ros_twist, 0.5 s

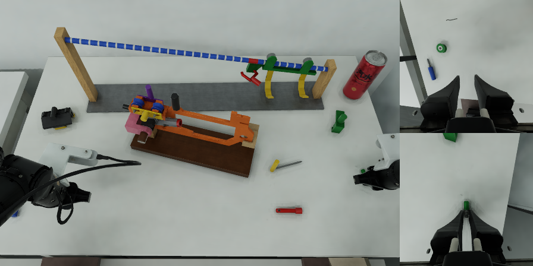R 262 -408 14, 25 4 -97, 11 -99 -1, 10. L 197 310 72, 17 19 -97, -8 -98 -20, 29. Camera -4 -7 705, 50 2 -87, 1 -100 -1

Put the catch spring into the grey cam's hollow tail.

right_twist: {linear: {x: -0.010, y: 0.012, z: 0.034}, angular: {x: 0.05, y: 0.06, z: 0.02}}
right_gripper: {position: 0.000}
left_twist: {linear: {x: 0.000, y: 0.000, z: 0.000}, angular: {x: 0.00, y: 0.00, z: 0.00}}
left_gripper: {position: 0.030}
